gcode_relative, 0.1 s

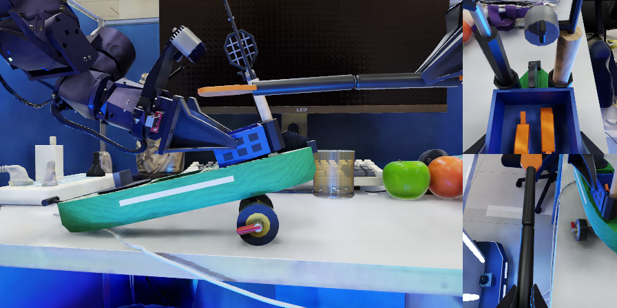R 245 -175 162, 2 80 -60, 100 -3 -1, 11. L 375 -11 113, 1 -95 -30, -100 2 -9, 60. Camera -33 -16 111, 100 0 -4, 0 -100 0

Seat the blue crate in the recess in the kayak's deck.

T1 G91 G1 X0.0 Y0.0 Z0.0 A0.0 B0.0 C0.0 S0.0
T2 G91 G1 X-0.4 Y0.4 Z0.0 A0.0 B0.0 C0.0 S19.0
